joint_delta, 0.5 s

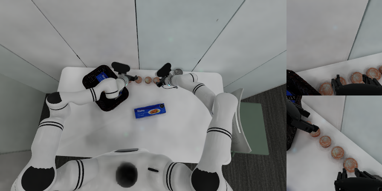R joints 58 88 -153 -48 -77 -35 151, 480 -147 62, 32 33 -89, 72 -70 0, 23. L joints -65 -100 -30 -68 146 -48 -69, 502 47 104, 58 -16 -80, -26 -97 1, 61. Camera 122 -55 958, 28 2 -96, 3 -100 -1

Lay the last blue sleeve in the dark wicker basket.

R430454545445537469342496 L556635495358486498514501
